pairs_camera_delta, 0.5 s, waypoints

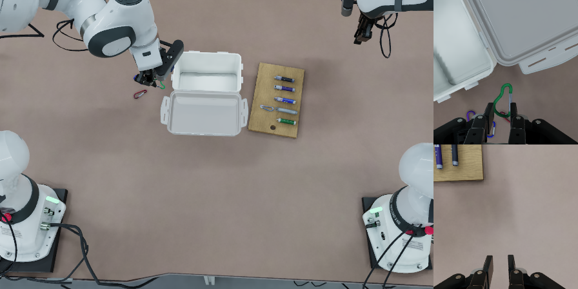R 451 -340 1210, 0 41 91, 20 -89 40, 23. L -190 -199 1170, 2 39 92, -47 82 -34, 25. Camera 1123, 1 -41 -91

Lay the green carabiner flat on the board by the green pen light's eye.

R: position x=+0 y=+0 z=+0 rotation rx=+0.0 ry=+0.0 rz=+0.0 grip=+1 | L: position x=+202 y=+28 z=-41 rotation rx=-1.3 ry=-8.0 rz=-15.4 grip=-25
